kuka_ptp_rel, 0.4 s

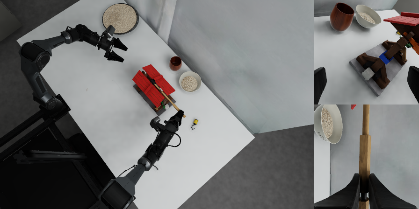R joints 10 99 -46 -11 -36 -81, 469 -191 207, 93 29 -23, 24 0 97, 11. L joints 19 113 -73 -74 64 89, 457 249 170, 46 -78 -43, -63 -63 46, 96. Camera 259 -277 1132, 16 20 -97, 77 -64 0

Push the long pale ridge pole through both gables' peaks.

R: PTP_REL {A1 1.75, A2 0.43, A3 -0.47, A4 2.95, A5 0.22, A6 -1.99}
R: GRIP(0.0)
L: GRIP(96.7)
